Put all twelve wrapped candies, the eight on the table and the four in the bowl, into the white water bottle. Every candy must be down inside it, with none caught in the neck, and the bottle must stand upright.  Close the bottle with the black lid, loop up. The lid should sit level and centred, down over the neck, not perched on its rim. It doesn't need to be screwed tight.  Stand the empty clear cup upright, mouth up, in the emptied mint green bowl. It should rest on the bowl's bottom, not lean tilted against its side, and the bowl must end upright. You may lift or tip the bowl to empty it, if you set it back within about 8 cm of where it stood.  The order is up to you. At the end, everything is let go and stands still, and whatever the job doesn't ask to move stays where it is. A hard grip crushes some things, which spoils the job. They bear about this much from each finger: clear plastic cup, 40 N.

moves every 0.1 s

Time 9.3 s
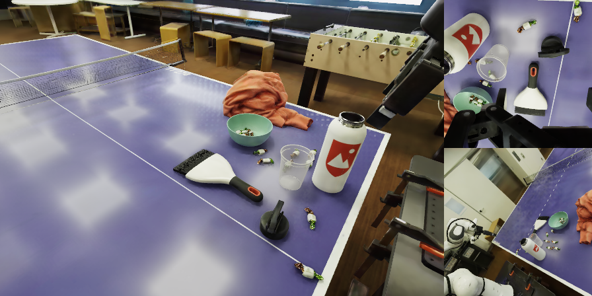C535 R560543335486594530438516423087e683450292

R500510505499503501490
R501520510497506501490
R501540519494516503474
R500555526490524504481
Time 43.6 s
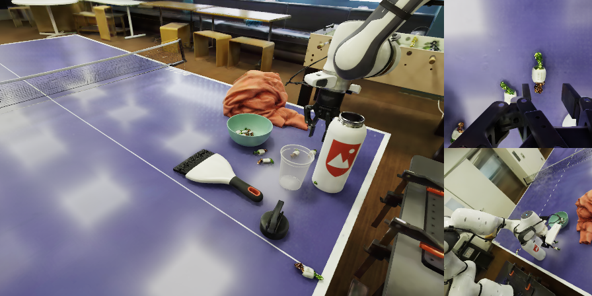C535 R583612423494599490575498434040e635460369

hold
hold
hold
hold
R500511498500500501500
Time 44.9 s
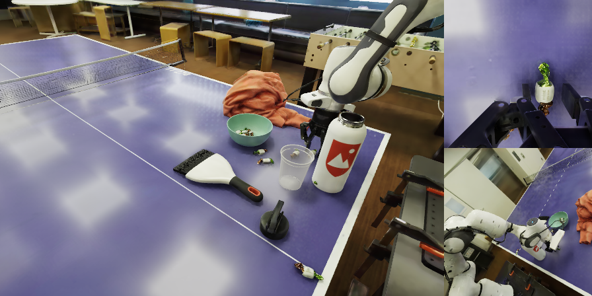C535 R583627421493599490575498434040e630469377

R499500502
hold
hold
hold
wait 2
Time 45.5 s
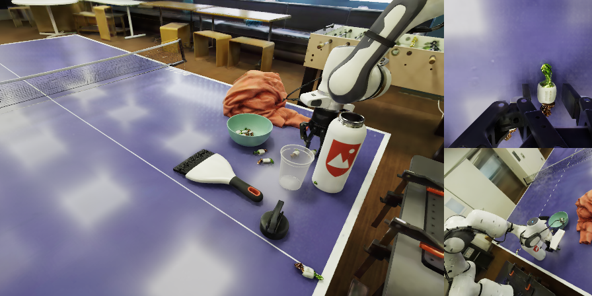C535 R583627422493599490575499434040e630469378

R501499500499500500460
R501499500499500500460
R501500500499500500463
R501500499499500500473
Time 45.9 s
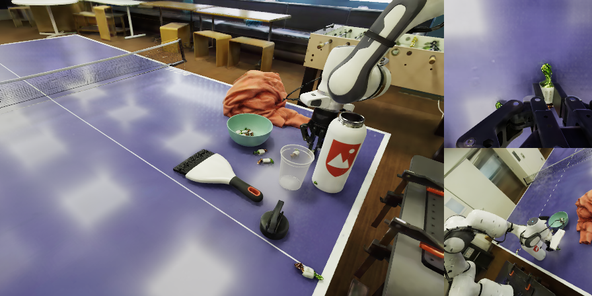C535 R582627422493599490575499434017e630469378

R501500499499500500483
R501500499499500500483
R501500499499500500483
hold
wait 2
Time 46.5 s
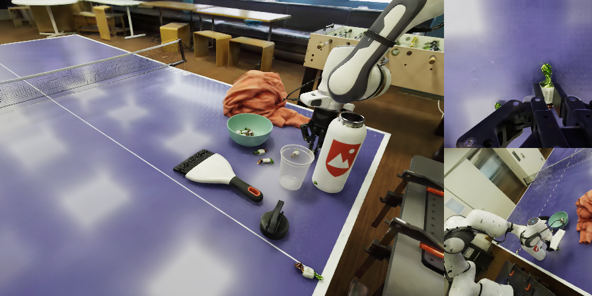C535 R583627422493599490575498433017e630469378

hold
R500488500
R501477501
R502453502
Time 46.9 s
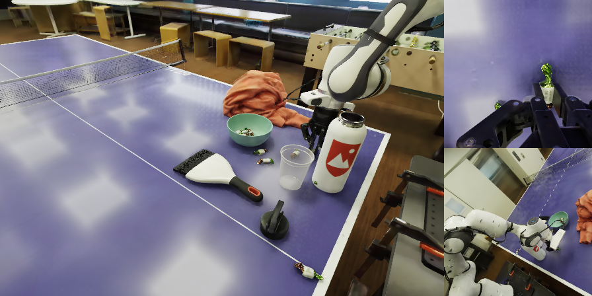C535 R583626422493599489574498433017e631469378

R503432502
R504413498502500500490
R506402492504500499490
R508399479505499498490
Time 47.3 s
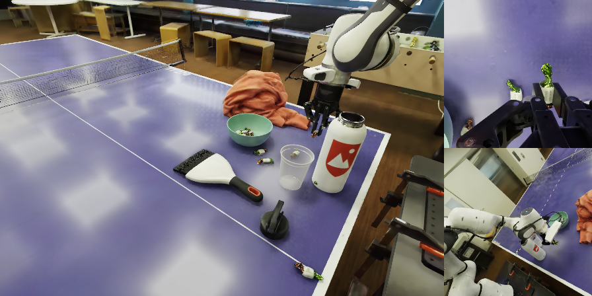C535 R583605426494599490574498433017e636457366

R509400468505499498490
R508408452505500497490
R507415441506500497490
R506425430506501497490
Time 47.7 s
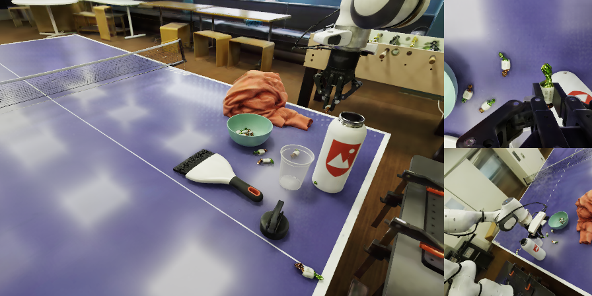C535 R583579416498600494575497434017e642445343

R505432424506501498490
R506446424506502499490
R506457427506502499490
R507482439505502500490
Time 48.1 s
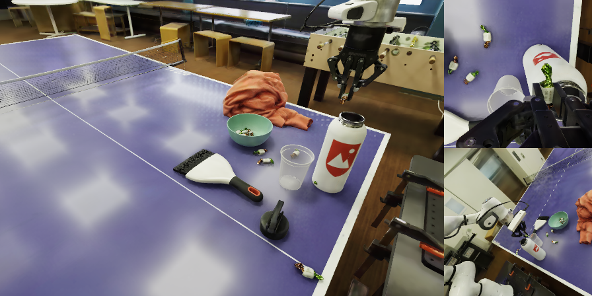C535 R582563397501600497576497435017e647440318

R507503450504502501490
R506517468502502501490
R504524482502503502490
R500519492502503503490
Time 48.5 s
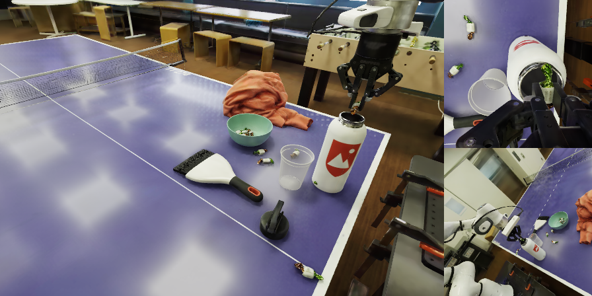C535 R584566387503600499576497435017e650441310

R497512496502502503490
R495506498501502503490
R494503499501502503490
R494502499501502503490
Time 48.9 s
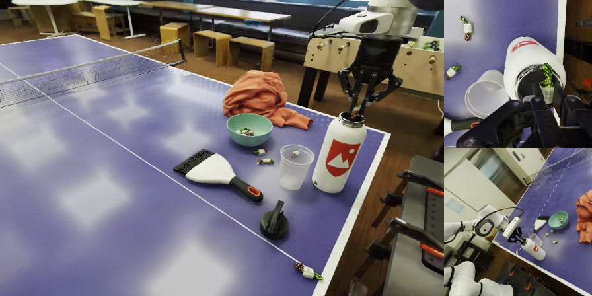C535 R585568386503600498576497435017e650440310

R494502499502502503490
R495502498501501503490
R497502498
R499501498
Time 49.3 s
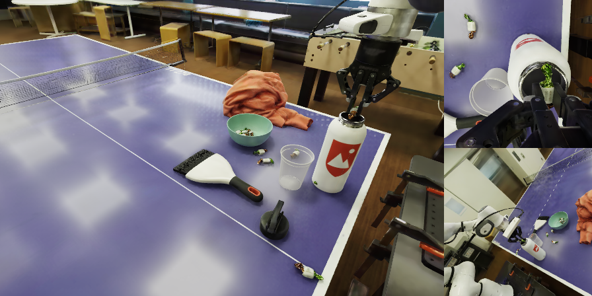C535 R583568386500600499574499433017e650440310

hold
hold
hold
hold
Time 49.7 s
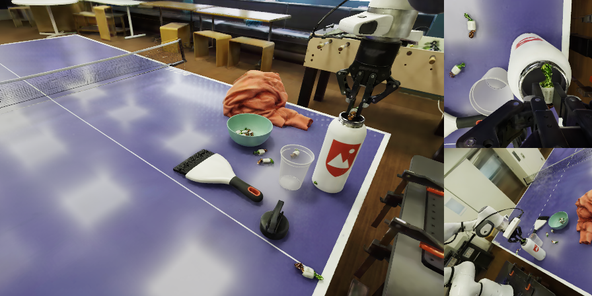C535 R583568386500600499574500433017e650440310

R501499500500500500525
R501499500500500500525
R501499500500500500525
R501499500500500500516
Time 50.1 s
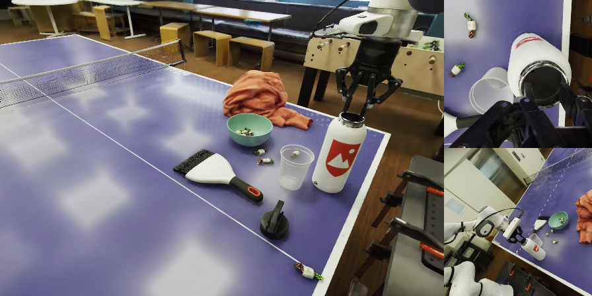C535 R583568386500600499574500433038e650440310

R501499500500500500506
hold
hold
hold
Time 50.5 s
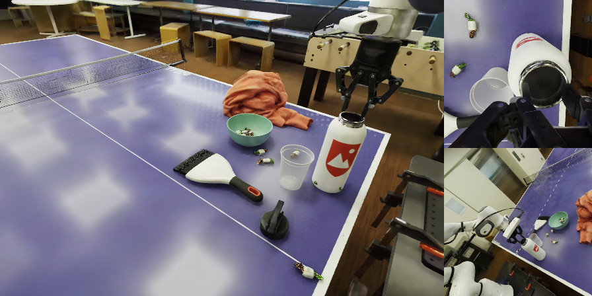C535 R583568386500600500574500433041e650441310

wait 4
R499489503
R497479507
R489473524
R481471540
R475492555
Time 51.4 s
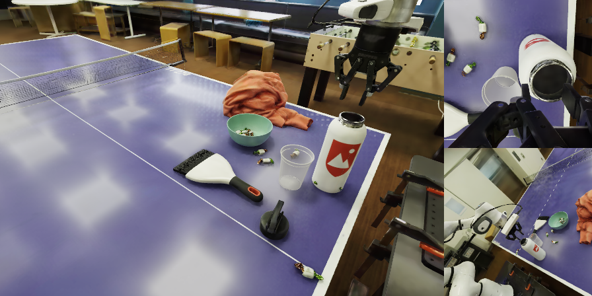C535 R580561391498600502574503433041e650441311

R474517565499498498500
R474549565497498497500
R472572562497499498500
R471587555496500498500
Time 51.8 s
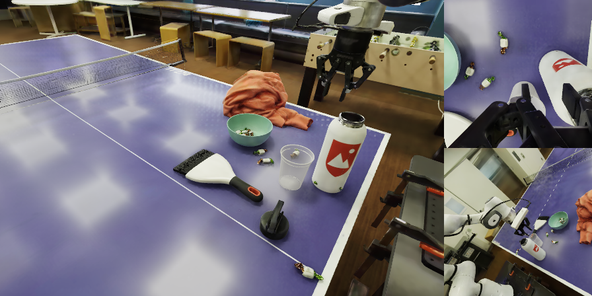C535 R576569406499600503576502434041e643442329

R471594549496500499500
R474593543497501500500
R476590538
R481580530
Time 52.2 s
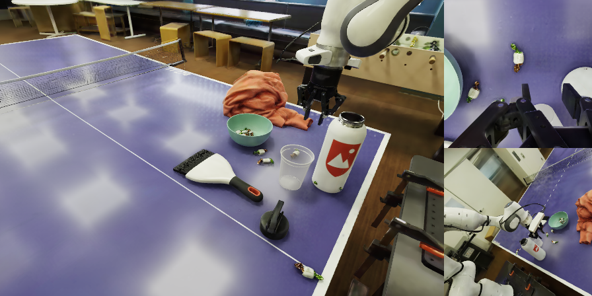C535 R572594416500600500576500435041e635450355

R483571523
R485555516
R487543513
R489527510
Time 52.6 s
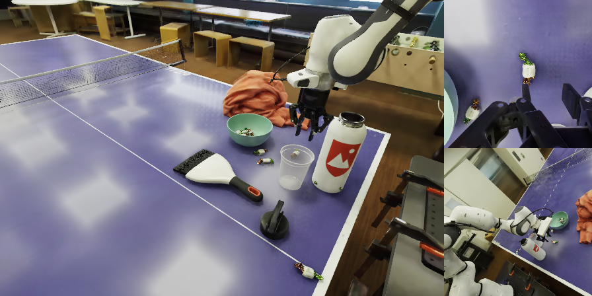C535 R570609419500600498575499434041e630459366

R491516509
R493510508
R494507508
R495507507
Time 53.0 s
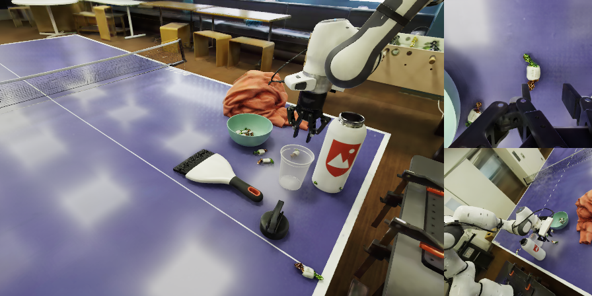C535 R569611420500600499575500434041e629461368

R496507505
R497507503
R498505502
R499502501
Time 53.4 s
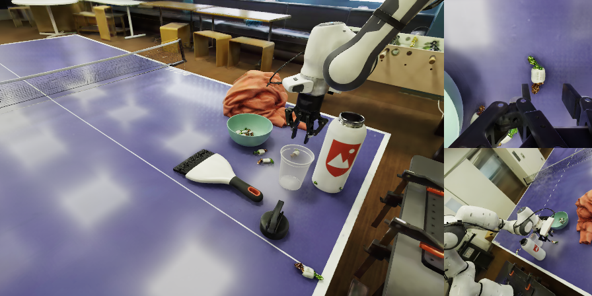C535 R568613421500600499575500434041e628462370

hold
R500498500
R501497499
R501498499
R501498499
R501498499
R501498499
R501498499
R501498499
R502510498
R502522497500501499500
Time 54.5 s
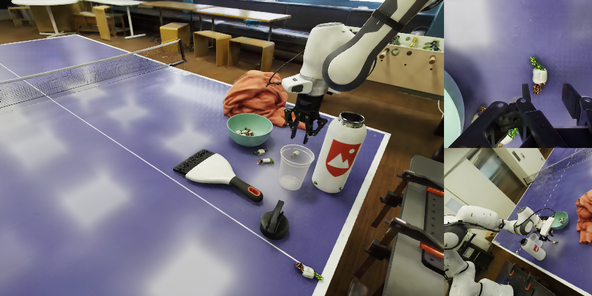C535 R568613422500600500575500434041e627463370

R502533497
R501542497
R499541498
R498537501
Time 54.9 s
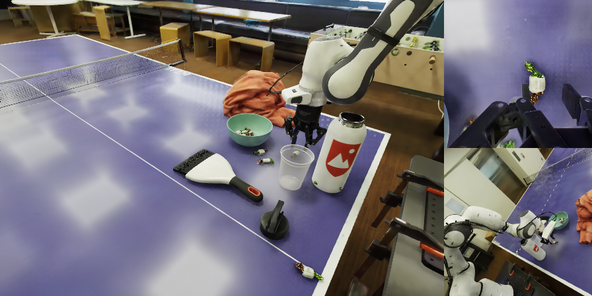C535 R569622420501600500575499433041e624467373

R497525503
R496516504
R496509504
R497506504
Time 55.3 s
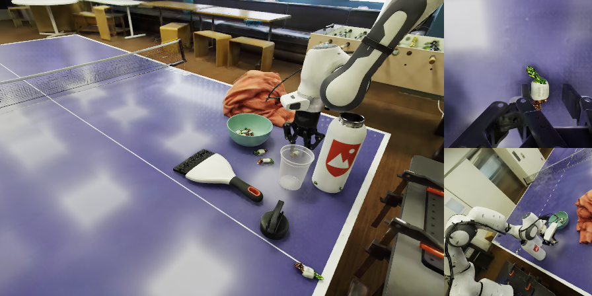C535 R569626420501600499575499433041e623470375

R497505503
R498505502
R498506502
R499505501
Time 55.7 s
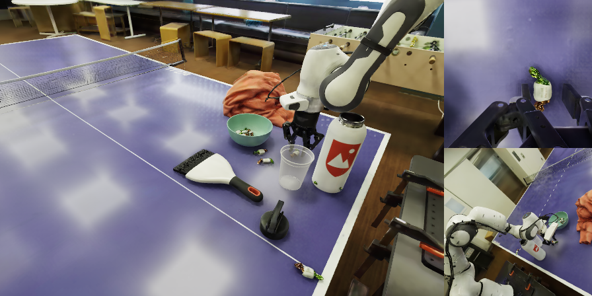C535 R568626421501600500574499433041e622471375

R499504501
R499502501500501501460
R500500500500501501460
R500499500500500500462
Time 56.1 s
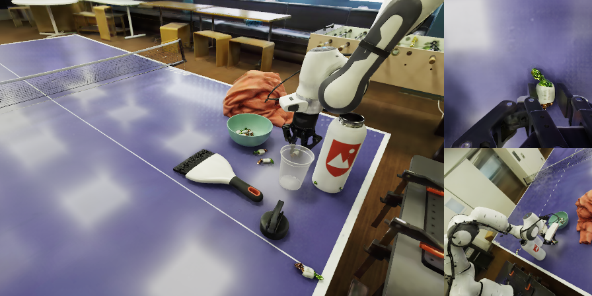C535 R568627421500600500574500433023e622472376

R501498499500500500472
R501498499500500500482
R501498499500500500483
R501498499500500500483
R501498499
R501498499
R501498499
R501498499
R501486499
R501475499
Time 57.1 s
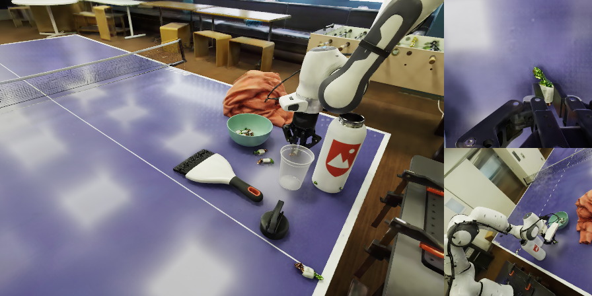C535 R568627422500600500574500433017e623471375

R502452497
R504434493
R507416486
R511406481
